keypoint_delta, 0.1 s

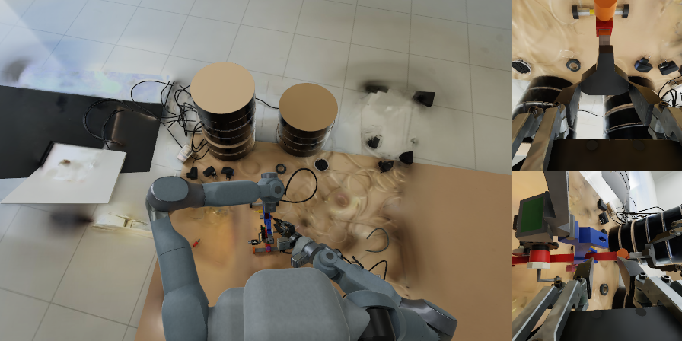R 79 1233 291, -56 53 63, -6 -79 61, 32. L 37 1216 458, -3 91 41, -100 0 -7, 55. Camera 1517, 0 92 40, 100 0 0

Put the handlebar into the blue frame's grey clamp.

R500500500500496503500504497 L500500507539500504458501497
